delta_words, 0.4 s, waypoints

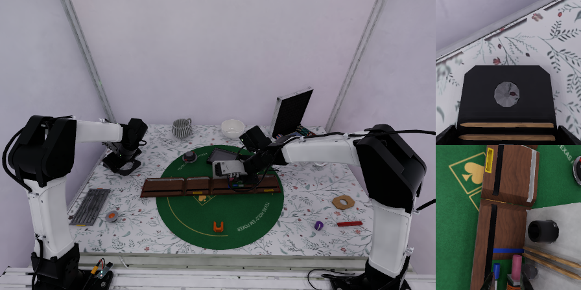R 58 579 496, -50 82 26, -14 -38 92, 23. L -409 601 603, -55 78 31, 51 2 86, 89. Camera 655, 0 65 76, 100 0 0

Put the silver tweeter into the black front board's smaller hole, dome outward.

R left 48 up 30 near 19 tipaway 4 ccw 18 tipleft 16 close 1 L right 41 up 23 near 39 tipnear 8 cw 18 tipright 11 close 12
